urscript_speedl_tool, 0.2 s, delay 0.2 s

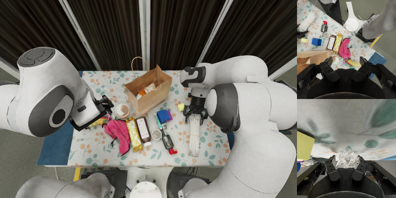R 241 878 225, -13 58 -80, 99 2 -15, 68. L -198 566 158, 8 99 -12, -81 -1 -58, 85. Camera 901, -2 92 39, 100 2 0

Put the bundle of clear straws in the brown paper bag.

speedl(in_tool([0.001, 0.002, 0.000, 0.00, 0.01, 0.00]), a=5) # right
rq_move(153) # right
speedl(in_tool([0.000, 0.000, 0.000, 0.00, 0.00, 0.00]), a=5) # left
rq_move(0) # left
